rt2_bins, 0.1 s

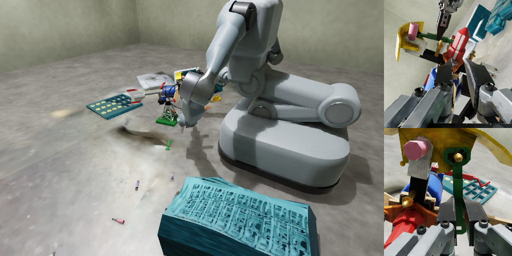R 434 -72 298, 90 39 -21, 44 -86 28, 10. L 335 48 266, 55 -84 3, -42 -30 -86, 14. Camera -277 1069 770, 41 -73 -54, -87 -49 1

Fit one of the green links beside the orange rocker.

0 128 128 128 130 129 128 255 128 128 128 128 128 128 219
